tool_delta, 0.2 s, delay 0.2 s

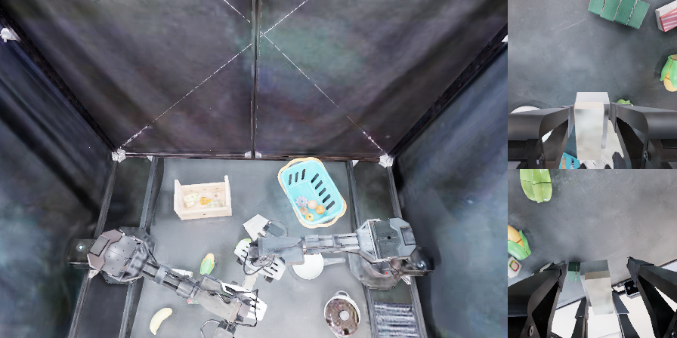R 22 964 111, -3 100 -9, 85 -2 -52, 62. L -11 972 47, 9 98 20, -92 1 40, 33. Camera 1142, 1 90 43, 100 -2 0

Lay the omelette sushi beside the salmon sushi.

R544527478500500499501 L509507501501501507467
